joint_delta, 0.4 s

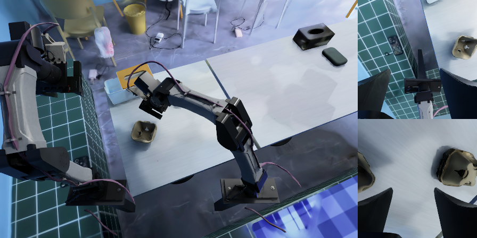R joints 52 124 109 -49 13 -14, 337 54 112, 44 20 -87, 82 -48 31, 73. L joints 12 86 110 -88 5 9, 270 357 309, 44 1 -90, 4 -100 0, 87. Camera -142 -7 858, 49 -2 -87, -1 -100 1

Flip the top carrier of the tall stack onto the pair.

R419480525507418494510
